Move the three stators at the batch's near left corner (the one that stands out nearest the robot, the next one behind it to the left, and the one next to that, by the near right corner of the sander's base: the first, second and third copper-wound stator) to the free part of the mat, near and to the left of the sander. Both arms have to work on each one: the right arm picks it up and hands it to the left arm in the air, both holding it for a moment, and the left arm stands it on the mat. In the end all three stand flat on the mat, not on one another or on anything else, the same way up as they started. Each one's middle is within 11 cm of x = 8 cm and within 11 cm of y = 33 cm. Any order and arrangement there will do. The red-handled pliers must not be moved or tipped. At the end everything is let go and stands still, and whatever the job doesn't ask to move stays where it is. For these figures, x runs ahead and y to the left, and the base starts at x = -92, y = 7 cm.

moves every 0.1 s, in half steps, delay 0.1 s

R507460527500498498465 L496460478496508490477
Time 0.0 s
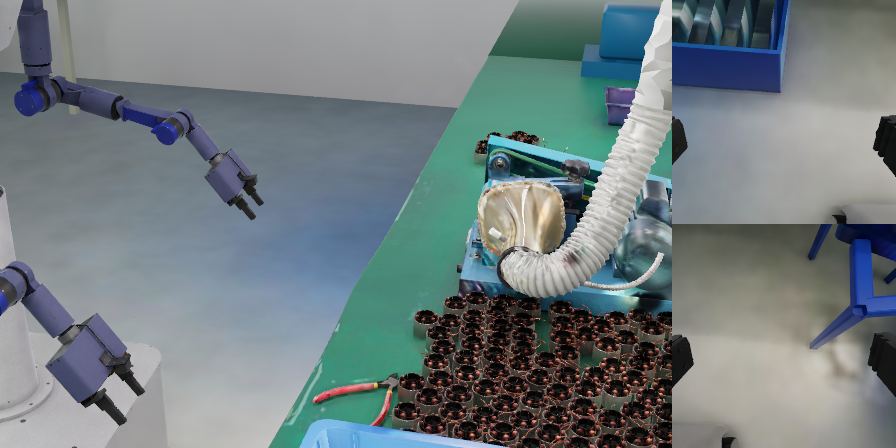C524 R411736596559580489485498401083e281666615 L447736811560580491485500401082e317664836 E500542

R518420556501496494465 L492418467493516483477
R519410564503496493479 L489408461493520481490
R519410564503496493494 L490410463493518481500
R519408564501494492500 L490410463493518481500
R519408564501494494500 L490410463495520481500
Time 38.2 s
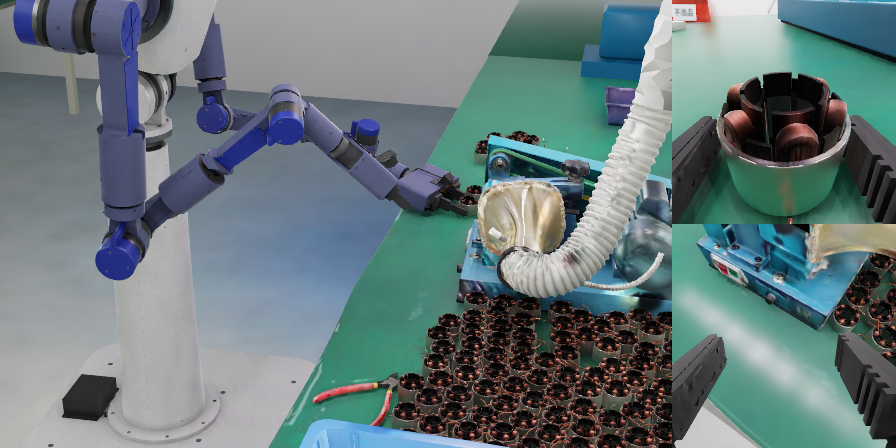C524 R526660644566570527538500407051e412665622 L572705743580521444443499418051e429667788 E500542

hold
L486482511
L473462519
L467450522
L465442522
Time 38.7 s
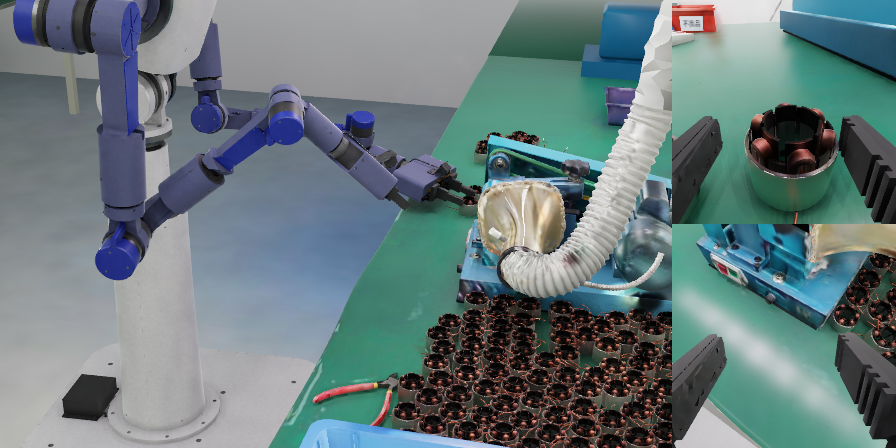C524 R526660644566570527538500407051e412665622 L570698746581520444443500418051e425667788 E500542

L465438522502500500509
L467438520502500500509
L482466511
L494494503
hold
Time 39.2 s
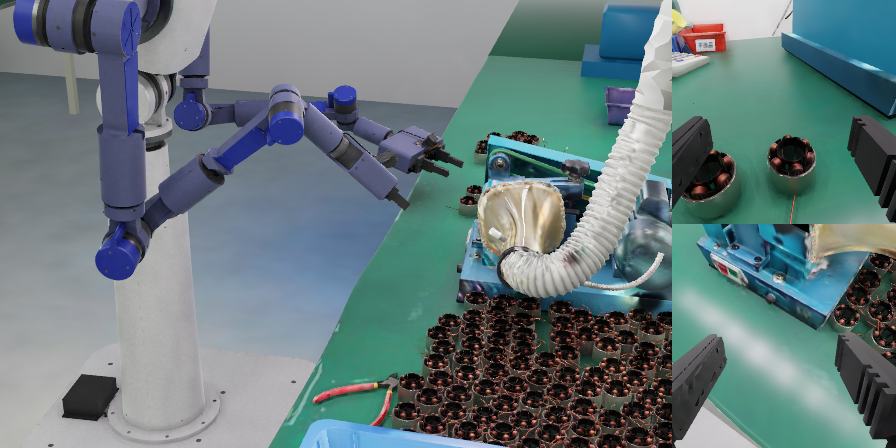C524 R526660644566570527538500407051e412665622 L563685751581520445443501418059e417665788 E500542

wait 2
L500498476498504500500e506502501
L497490409496518499500e522502500
L485480330493532497500e540504495
L466472275492544499500e555504491
L437474249496552499500e565502487
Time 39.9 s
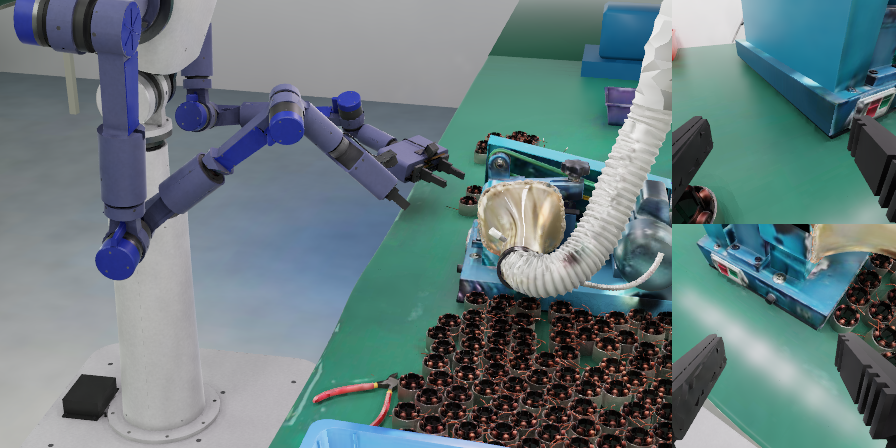C524 R526660644566570527538500407051e412665622 L559683725570518430430498429059e422666787 E500542

L411480251500554498500e566498485
L393492279504552499500e564496485
L393502321506544497500e555494487
L409508373506534497500e543494489
L444508431506520499500e525496494
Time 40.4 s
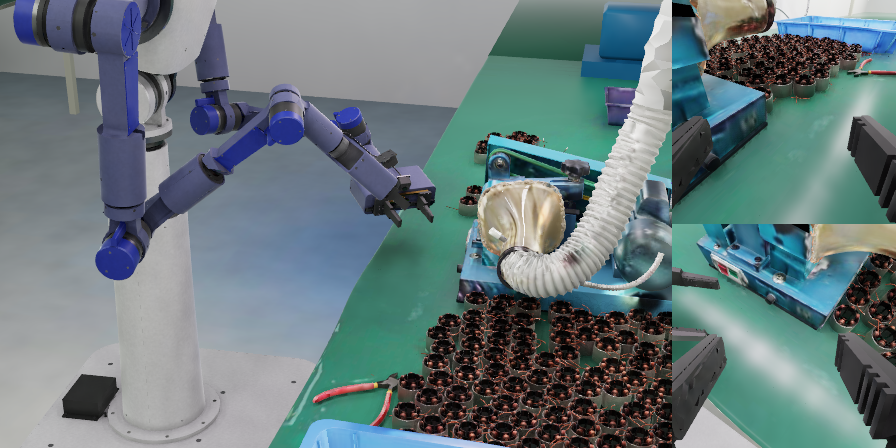C524 R526660644566570527538500407051e412665622 L531681664528520406404500471059e438665784 E500542

L480502475502506500500e510498496
L497500496
hold
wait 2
R508508501e503500495
R528534497500494500500e509502480
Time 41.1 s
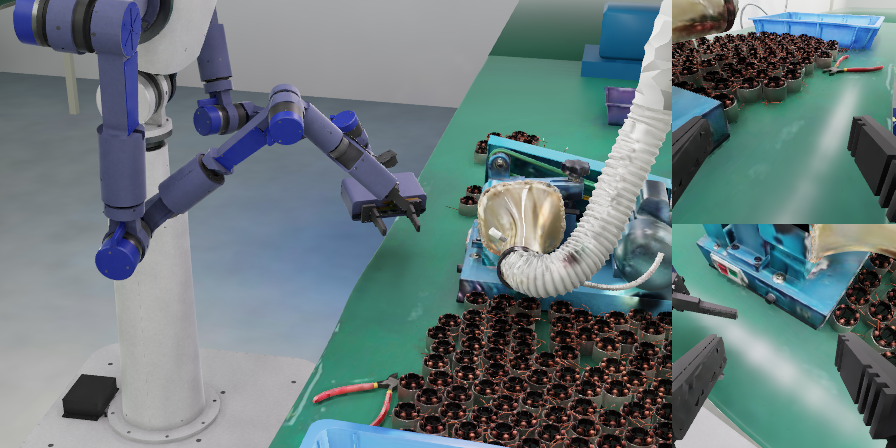C524 R526660644566570527538500407051e412665621 L528681660526520406404500474059e440665783 E500542

R549564490498490500500e516504461
R565586475498490500500e521504444
R570602460500492502500e523502435
R570602445e523500435
R560592437e520498440
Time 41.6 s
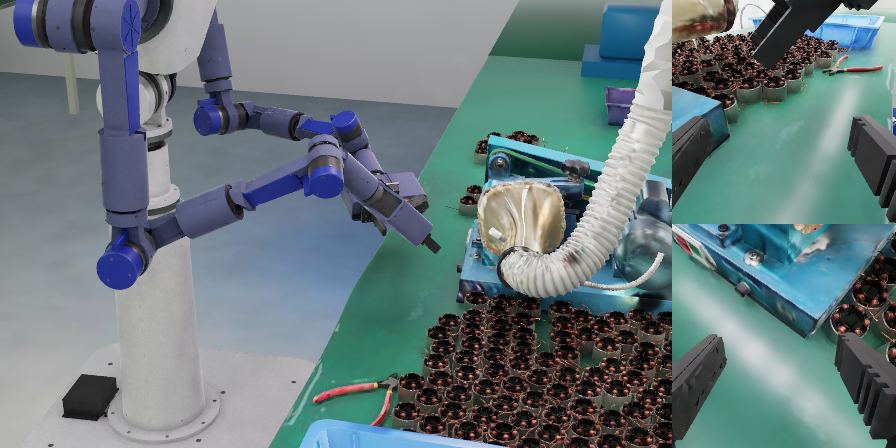C524 R541682638563571532545500411051e416666610 L528681660526520406404500474059e440665783 E500542

R546572439e516496451
R527544457e509498470
R509516482e502500489
hold
hold
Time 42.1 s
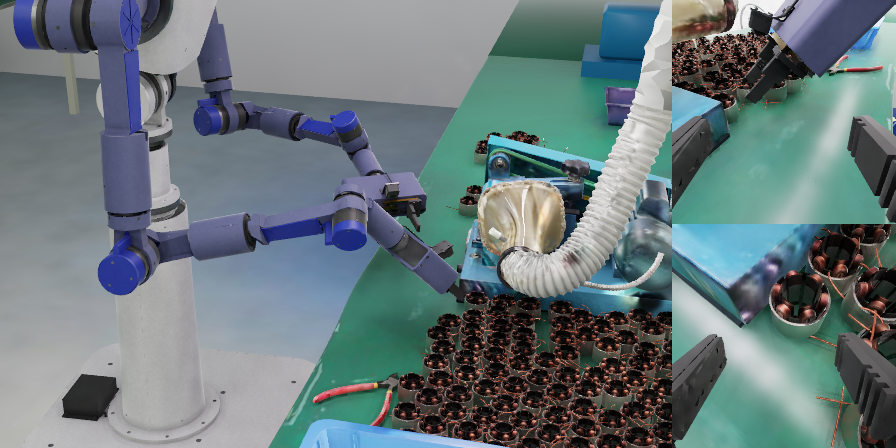C524 R549695628562571532545500411051e420666601 L528681660526520406404500474059e440665783 E500542

hold
hold
R510506498500504500493
R518516497500506500493
R520518497
R520518497500504498500
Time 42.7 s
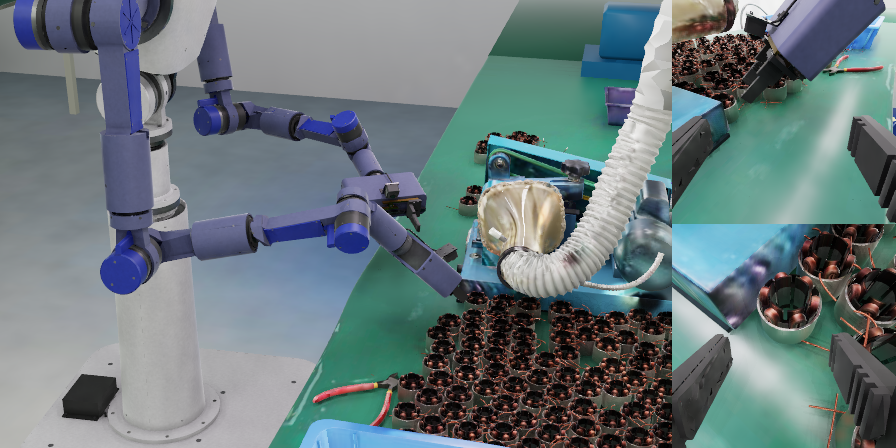C524 R552697627563571530543500410045e421665602 L528681660526520406404500474059e440665783 E500542

R514512498
R513512504
R517516507
R513512506
R511504506
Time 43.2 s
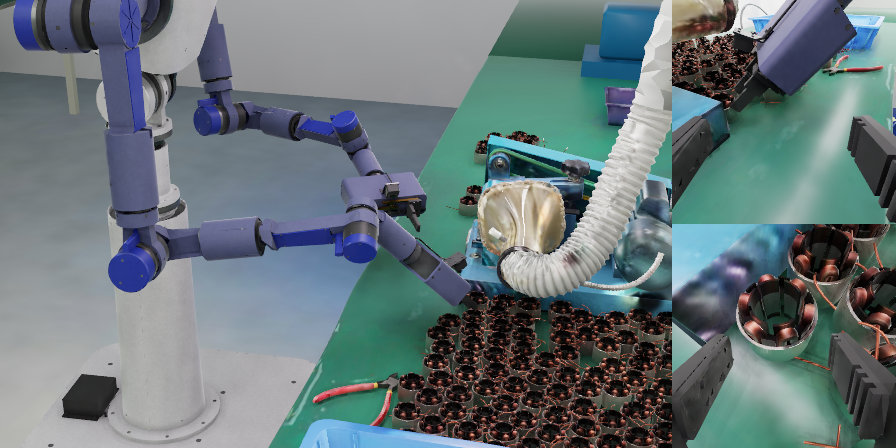C524 R556701627565571529541499409045e423665603 L528681660526520406404500474059e440665783 E500542

R515502507
R511500506500500500460
R504498501500500500460
R500500500500500500463
R500500500500500500464
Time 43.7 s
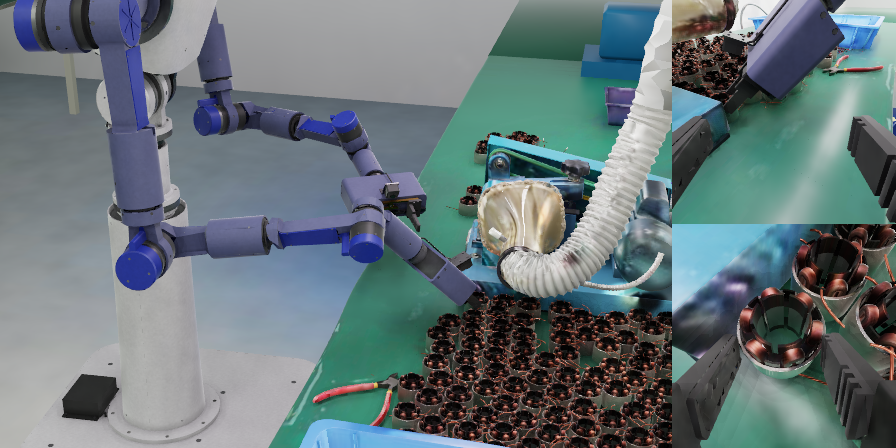C524 R558701629564571529542499409038e424665604 L528681660526520406404500474059e440665783 E500542

R500500500500500500464
R487500496
R476500492
R474502492
R474502492
R481500493
R491500497502500502514
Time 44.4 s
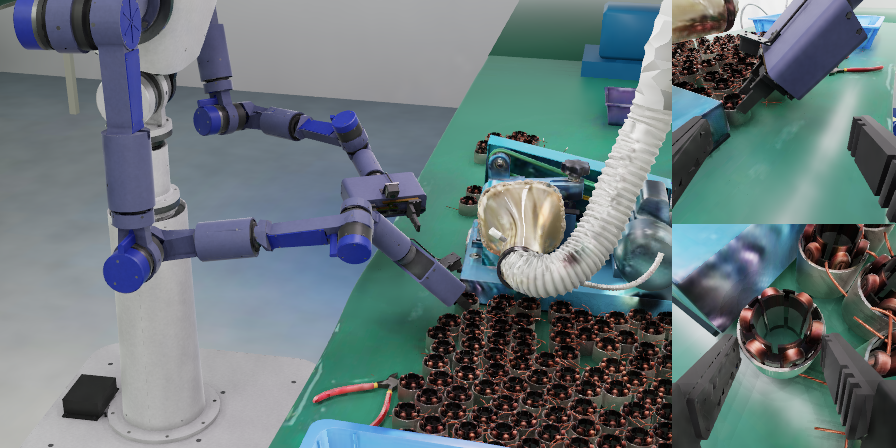C524 R553701628564571529542499409038e421666603 L528681660526520406404500474059e440665783 E500542

R498500500502500502513
R500500500500500500509
hold
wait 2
R511496504
R522492508
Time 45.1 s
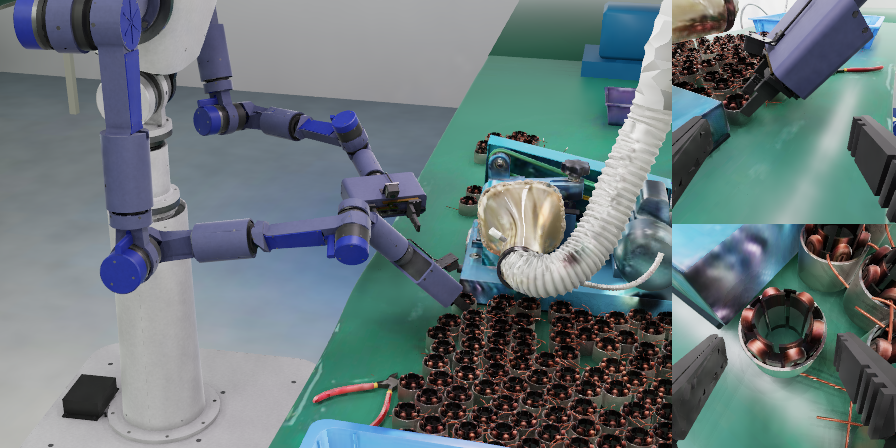C524 R553701627564571530542500409050e420666603 L528681660526520406404500474059e440665783 E500542

R524492510
R516494509
R505496503500500500460
R500500500500500500460
R500502500500500500461
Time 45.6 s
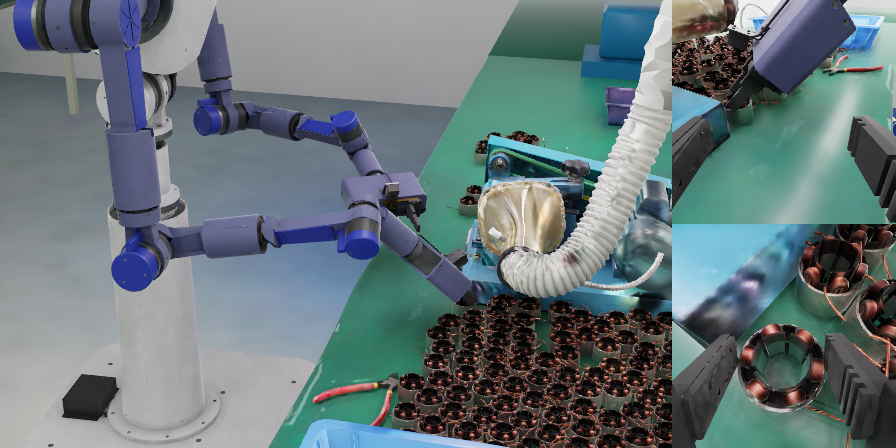C524 R556700629564571530542500409040e424665604 L528681660526520406404500474059e440665783 E500542

R500500500500500500461
R500500500500500500461
R492486499
R486472498
R470456523
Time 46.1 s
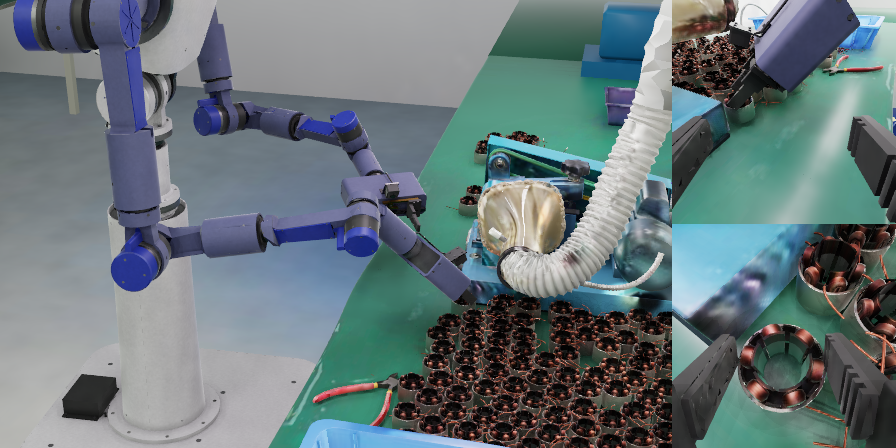C524 R555697629564571530542500409040e422665605 L528681660526520406404500474059e440665783 E500542

R454446549500504500490
R449442557
R449440557
R449442557500502498490
R449442557500504500490
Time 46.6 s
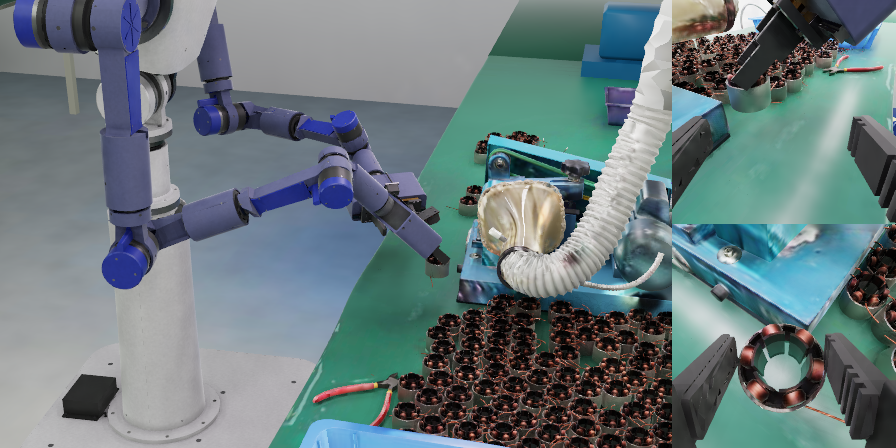C524 R543683641565571528540500408040e416666612 L528681660526520406404500474059e440665783 E500542

R449440557
R451440557500502498490
R473466533
R493492507
hold
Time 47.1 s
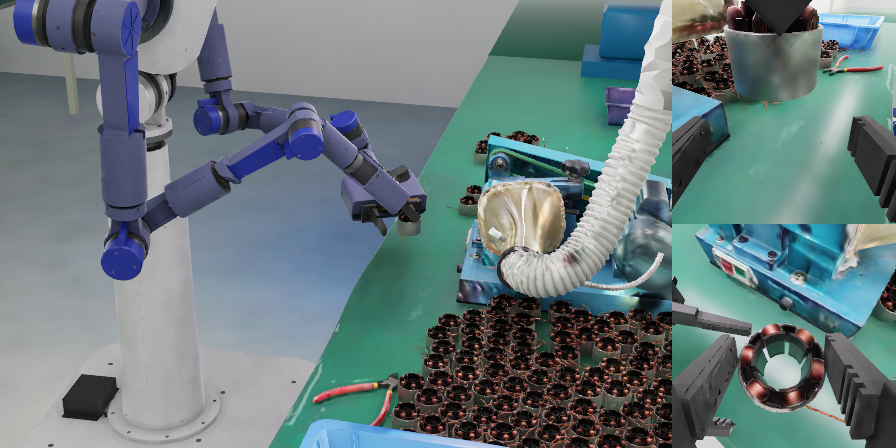C524 R532671654566570527538500408040e411665622 L528681660526520406404500474059e440665783 E500542

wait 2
L500500498
L501500496502502500500
L507490483
L511480470
L511478468
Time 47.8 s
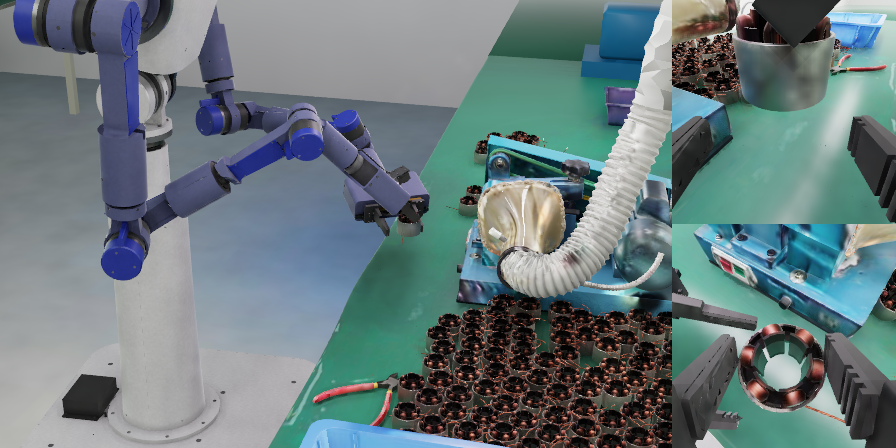C524 R532671654566571527538500408040e411665622 L530680658526521406403500474059e443664781 E500542

L511478470
L510482474
L509486480
L504492489500500500460
L502496498500500500460
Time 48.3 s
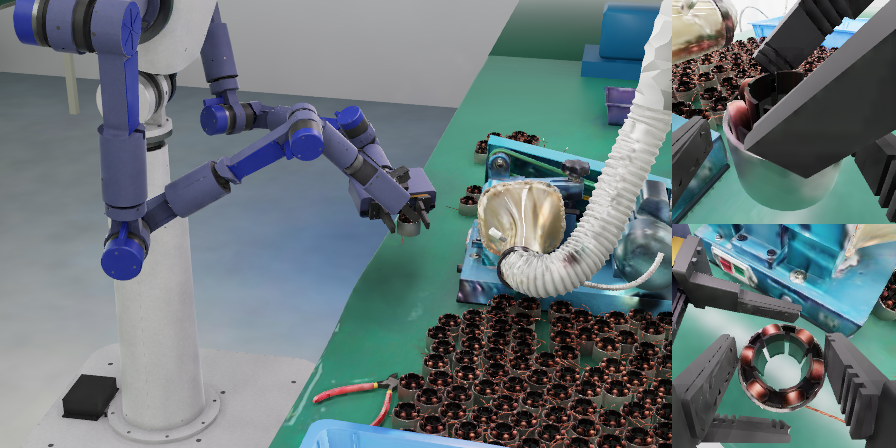C524 R532671654566571527538500408040e411665622 L532676652525521406403501474046e446662776 E500542

L500500500500500500460
L500500500500500500461
L500500500500500500461
L500500498500500500461
hold
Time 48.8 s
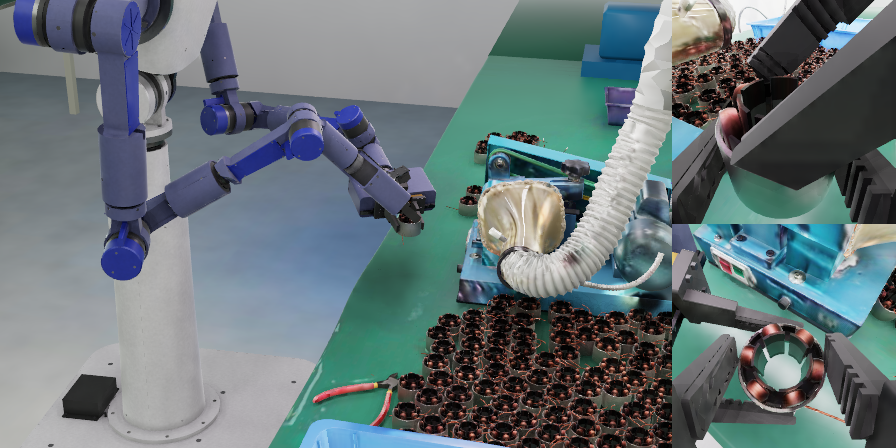C524 R532671654566571527538500407040e411665622 L532676651525521406403500475039e446662776 E500542

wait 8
R500500500500500500514
R500500500500500500511
R500500500500500500507
hold
hold
hold
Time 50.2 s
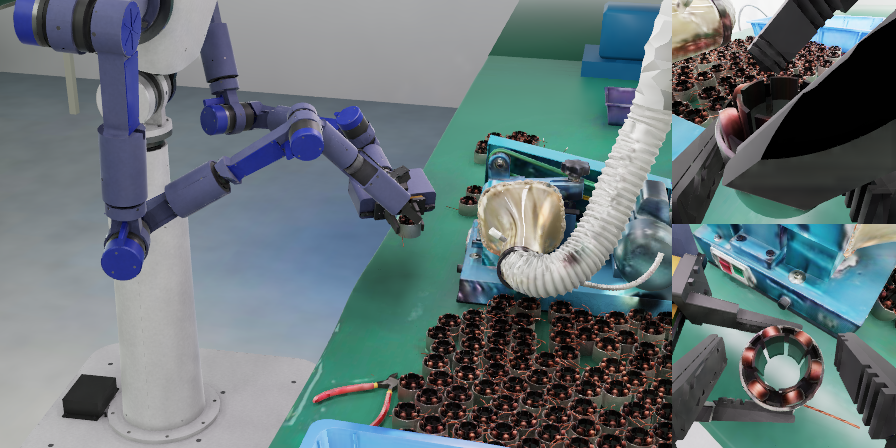C524 R532671654566571527538500407051e411665622 L532677652525522406403501475039e446662776 E500542

hold
R489486496
R478470492
R472454464
R467442439
R481468461
R496494490
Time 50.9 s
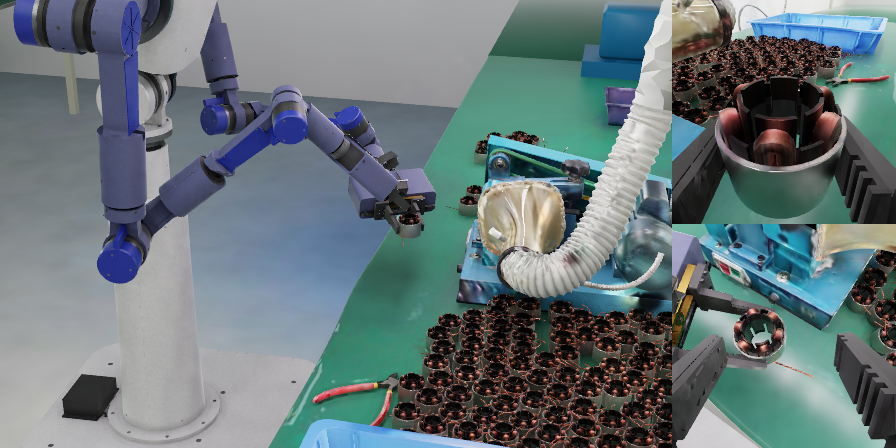C524 R526660644566570526537500407051e412666619 L532677652525522406403501475039e445662776 E500542

hold
hold
L515500516498494500490e492502501
L550502556494480501490e477506506
L590512610492464501490e455508512
L612528665494450501490e440510514
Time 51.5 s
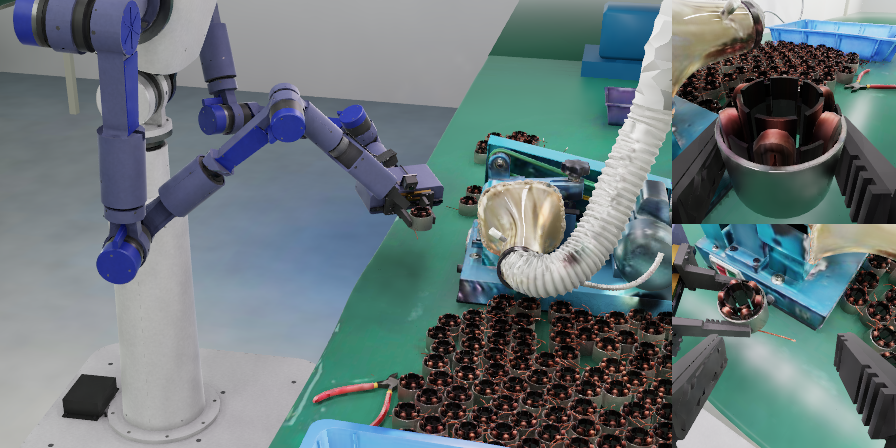C524 R526660644566570526537500407051e413666618 L543676664539518410408499461039e440663777 E500542

L611546710496442503490e430508516
L594562735500442502490e428506517
L565568734507446503490e433502514
L536560699507456503490e445500510
L513538624506474501490e465498506
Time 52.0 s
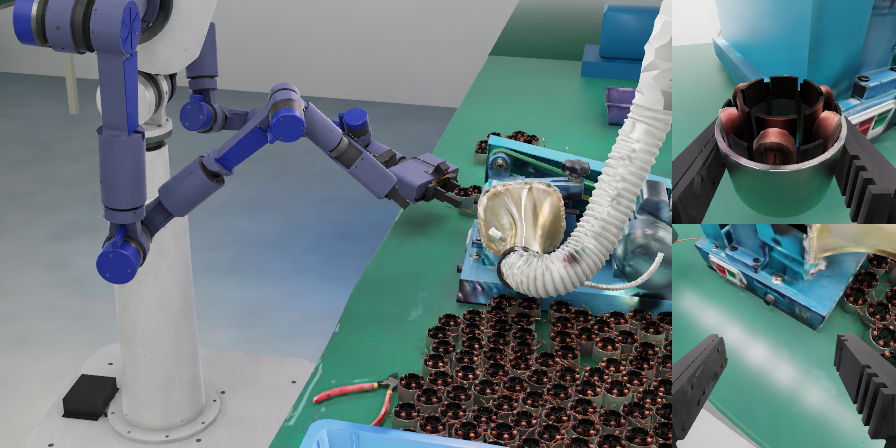C524 R526660644566570526537500407051e413666618 L566691723578520440439500421039e425665781 E500542

L502516544502490502490e486500502
L499502506
hold
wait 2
L500514498
L500526500
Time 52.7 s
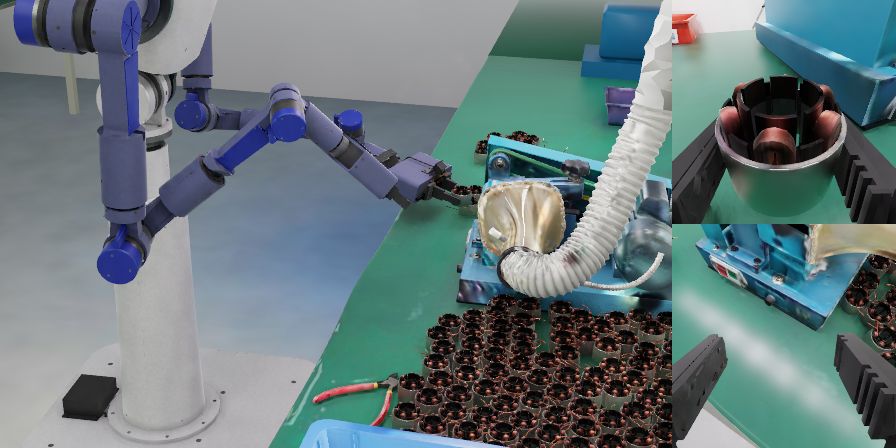C524 R526660645566570526537500407051e413666618 L566693729580521444443500418039e422665782 E500542

L500528500
L502526500
L502526500
L502520502
L500518502
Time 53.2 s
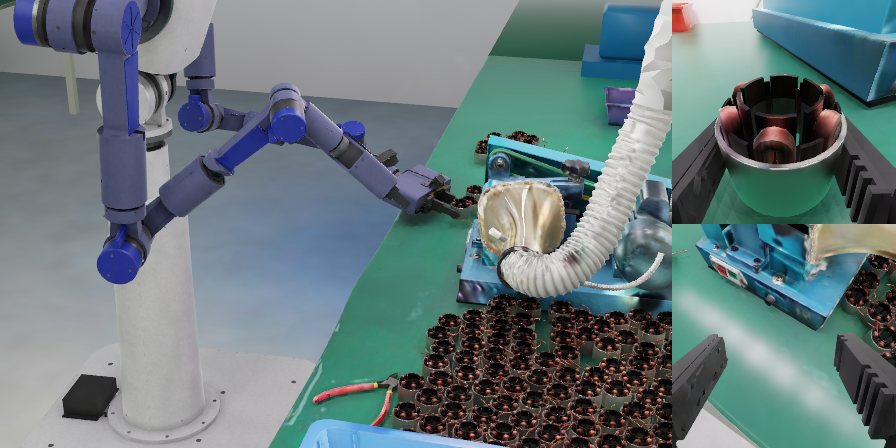C524 R526660645566570526537500407051e413666618 L566701728580521444443500418039e424666786 E500542

L500520500
L500516500
L500512500
L502506500
L500502500
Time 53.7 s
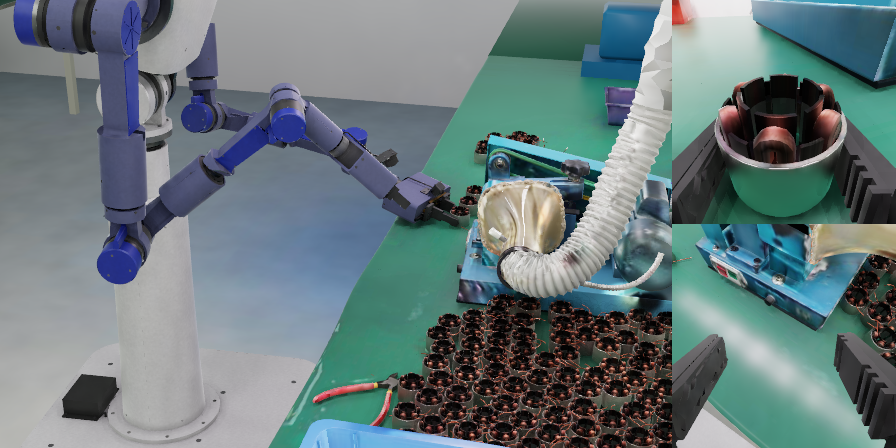C524 R526660645566570526537500407051e413666618 L566705728580521444443500418039e425666789 E500542

L500502502500500500514
L500502500500500502512
L500500500500500500509
hold
hold
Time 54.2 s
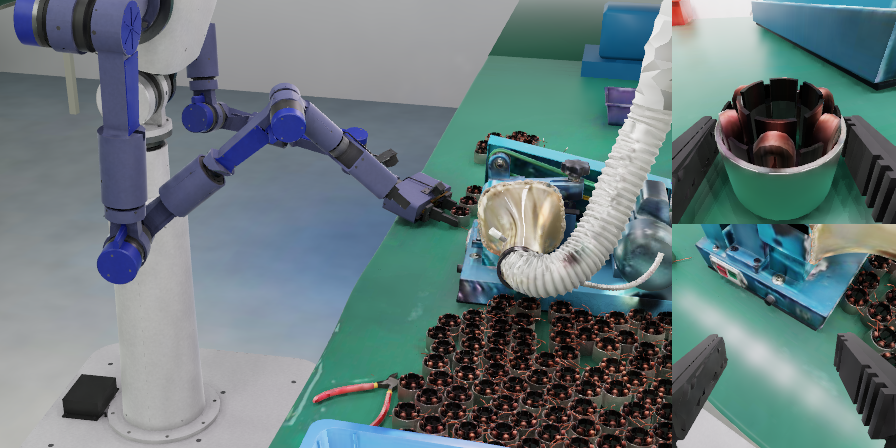C524 R526660645566570526537500407051e413666618 L566705728580520444443500418052e425666789 E500542

hold
L487480508
L473462519
L467450522
L463444523
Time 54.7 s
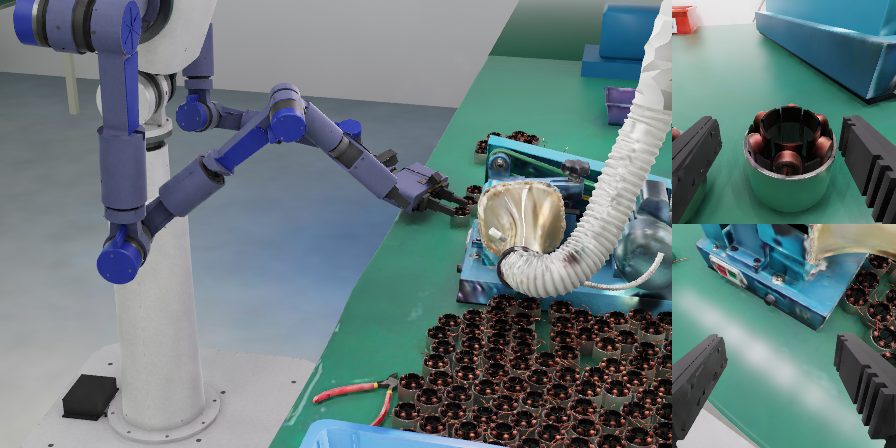C524 R526660644566570526537500407051e413666618 L563698731581520444443500418052e421666788 E500542

L465438522500500500508
L469436522500500500508
L482466511
L494494501
hold
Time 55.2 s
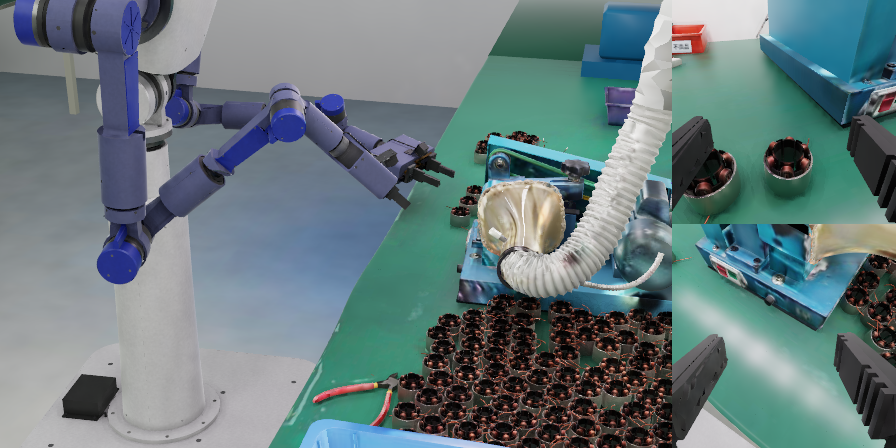C524 R526660644566570526537500407051e413666618 L557685736581520444443500418059e411663783 E500542

hold
hold
hold
hold
hold
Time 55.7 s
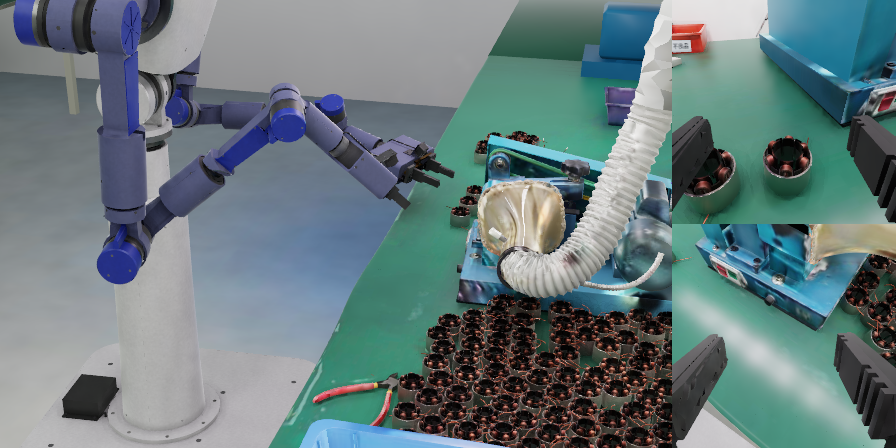C524 R526660644566570526537500407051e413666618 L557685736581520444443500418059e411663783 E500542

hold
hold
hold
hold
hold
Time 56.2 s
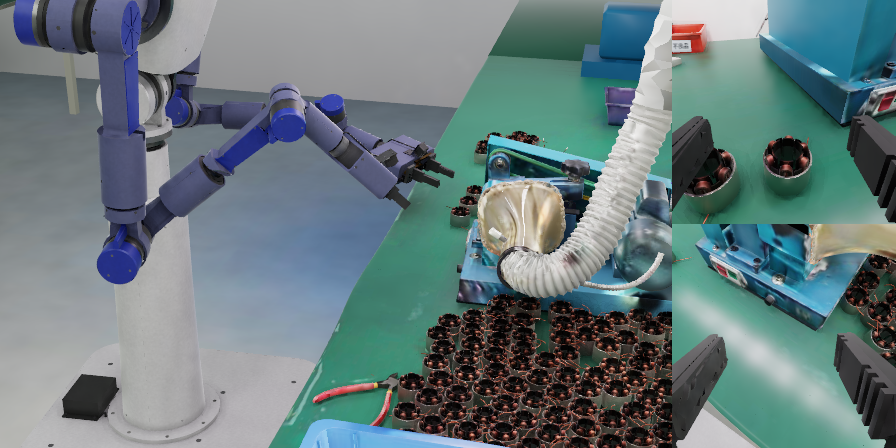C524 R526660644566570526537500407051e413666618 L557685736581520444443500418059e411663783 E500542

hold
hold
hold
hold
hold
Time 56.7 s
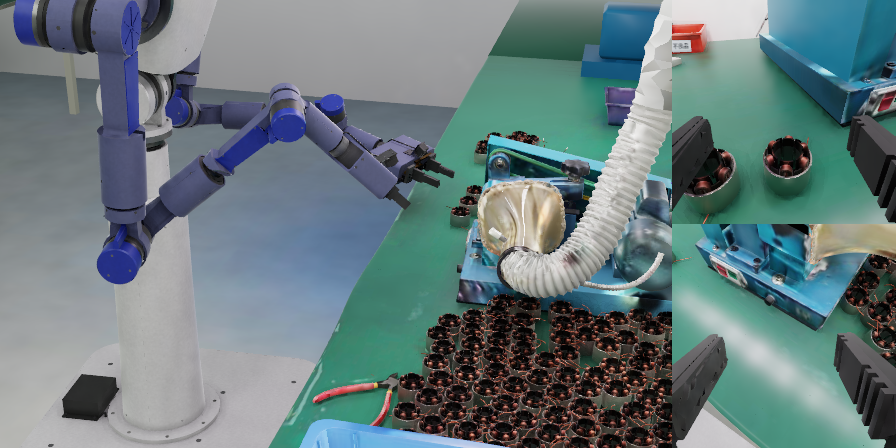C524 R526660644566570526537500407051e413666618 L557685736581520444443500418059e411663783 E500542

done
